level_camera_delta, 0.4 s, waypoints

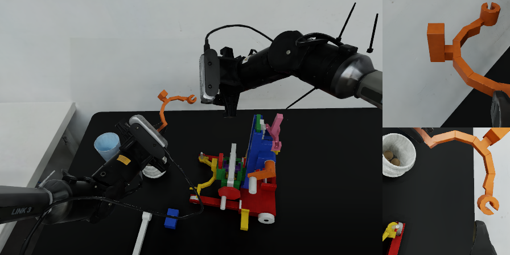R 20 340 429, -57 67 49, 0 -59 81, 40. L -93 413 381, 41 22 89, 65 61 -45, 8. Camera 635, -3 73 68, 100 4 0

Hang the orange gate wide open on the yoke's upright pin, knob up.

R500500500500500500501 L502495501502500499492
